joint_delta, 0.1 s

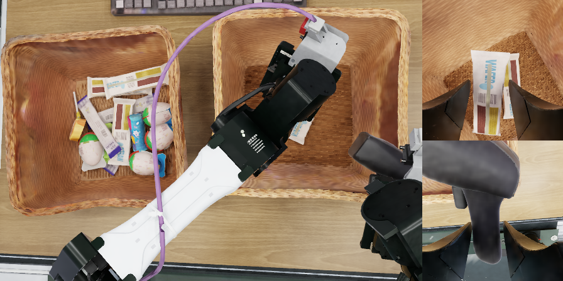R joints 35 72 81 -79 15 37, 205 -192 236, 40 -3 -92, -7 -100 0, 40. L joints -47 124 104 -23 -13 -11, 419 -80 118, 63 -35 -69, -48 -87 0, 49. Camera 286 -11 855, 3 11 -99, 2 -99 -11

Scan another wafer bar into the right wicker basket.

R500500500500500500460 L499511497503505506514
